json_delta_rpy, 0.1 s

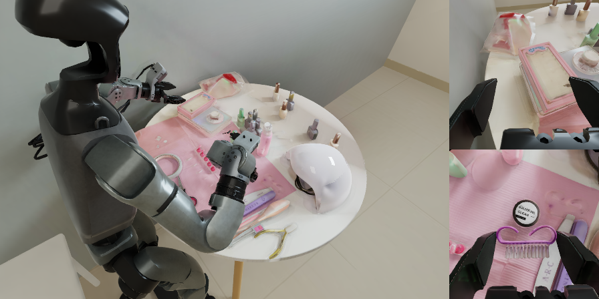R 277 -125 52, 51 10 -86, 22 -98 2, 64. L 307 248 84, 89 -16 -42, -17 -98 1, 81. Camera -37 -431 626, 42 52 -74, 78 -63 0

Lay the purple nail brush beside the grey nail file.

{"right": {"position": {"x": -5.5, "y": 3.0, "z": -2.2}, "rotation": {"roll": 0.3, "pitch": -0.1, "yaw": 0.7}, "grip": 0.71}, "left": {"grip": 1.00}}
